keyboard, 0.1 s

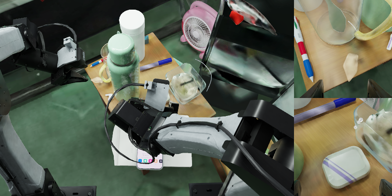R 13 668 287, 11 65 75, 99 1 -15, 81. L -210 668 391, 70 71 12, 13 4 -99, 45. Camera 718, -2 91 41, 100 2 0

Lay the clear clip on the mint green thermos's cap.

R> x1 L> x1
